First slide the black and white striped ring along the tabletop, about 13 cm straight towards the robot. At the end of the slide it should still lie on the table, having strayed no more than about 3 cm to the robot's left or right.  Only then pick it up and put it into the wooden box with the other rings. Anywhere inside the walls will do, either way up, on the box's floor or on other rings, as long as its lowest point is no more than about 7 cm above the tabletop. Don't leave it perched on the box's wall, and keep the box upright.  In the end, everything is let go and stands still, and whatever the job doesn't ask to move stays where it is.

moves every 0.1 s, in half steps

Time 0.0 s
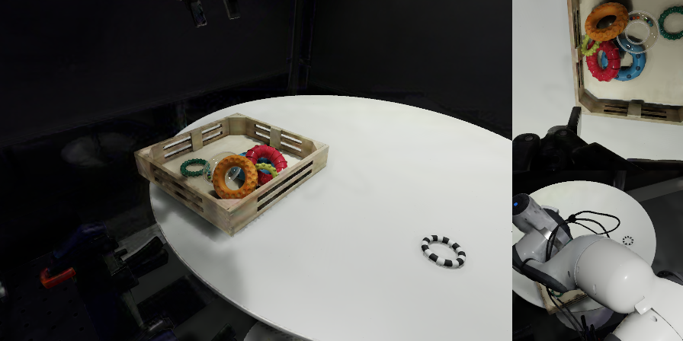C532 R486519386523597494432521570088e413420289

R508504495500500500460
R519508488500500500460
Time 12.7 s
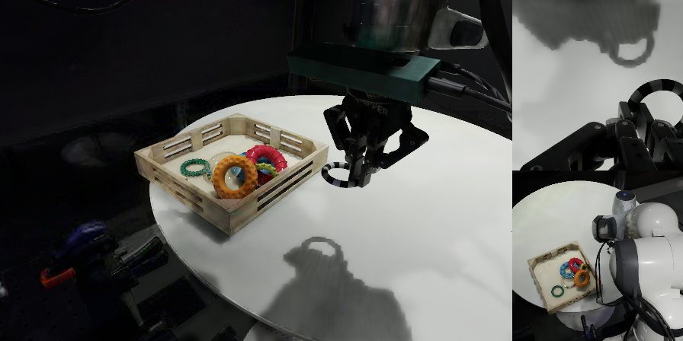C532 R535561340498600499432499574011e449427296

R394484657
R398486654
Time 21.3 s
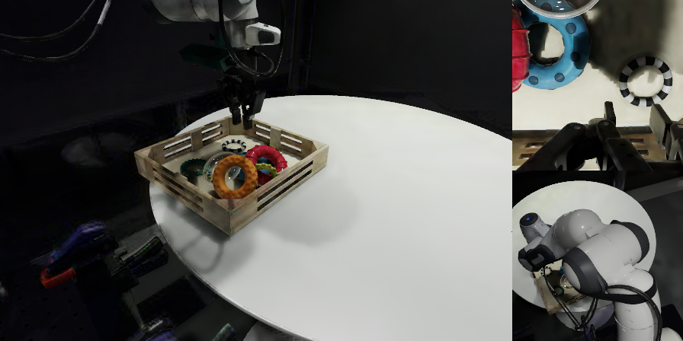C532 R494571413502600499433502574036e451439324

R495374492
R493410491500498506500
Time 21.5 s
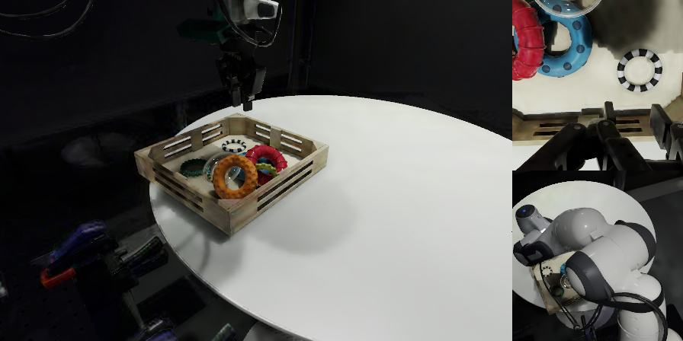C532 R494561413503600499434503575036e447435320

R495442492502496507500
R493474495502496507500
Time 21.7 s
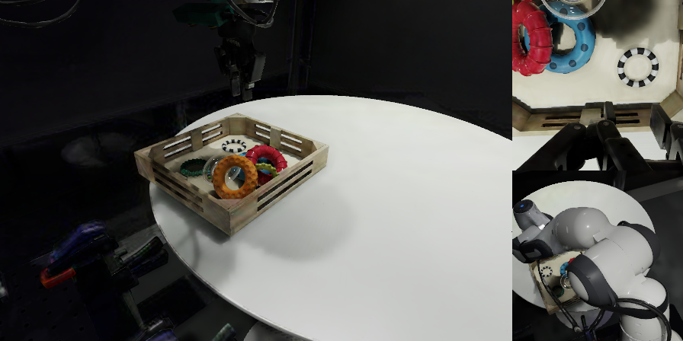C532 R493556412503600499434503575036e445433318

R496494499502496507500
R496504500502496507500
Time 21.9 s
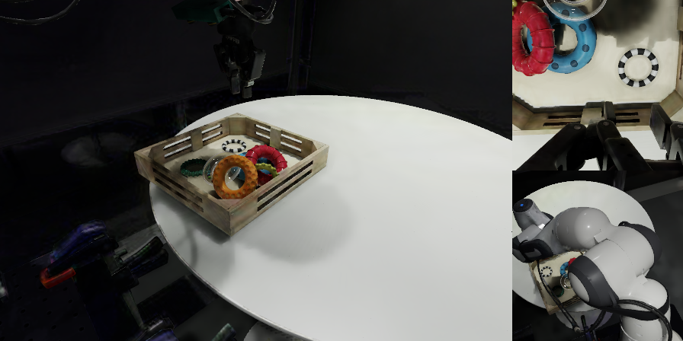C532 R493555412503600499434503575036e445433318

R497506503504496508500
R497504503504496508500
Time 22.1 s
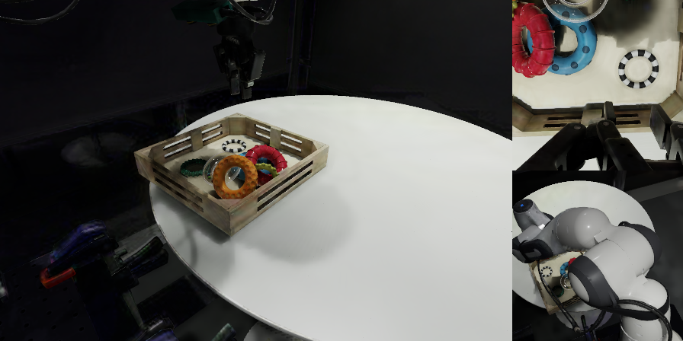C532 R493555412503600499434503575036e445433318

R498504506504496508500
R500502504502496505500
